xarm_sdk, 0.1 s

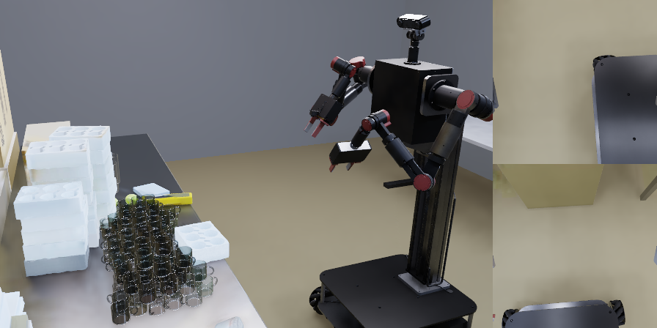R 459 -78 385, 57 -4 -82, -7 -100 0, 70. L 376 30 249, -2 -61 -79, -100 5 -2, 70. Base. Camera 1416 1681 964, -33 -88 -34, -93 36 0
right.set_servo_cartesian([459.1, -78.2, 384.6, 179.9, -34.8, -3.9])
right.set_gripper_position(850)
left.set_servo_cartesian([375.6, 29.7, 249.3, -178.9, -37.6, -93.7])
left.set_gripper_position(850)
base.move(0.0, 0.0, 0.0)

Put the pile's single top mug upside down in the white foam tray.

right.set_servo_cartesian([459.1, -78.3, 384.8, 179.9, -34.9, -3.9])
left.set_servo_cartesian([375.7, 29.7, 249.5, -178.8, -37.6, -93.7])
base.move(2.1, 0.0, 0.1)
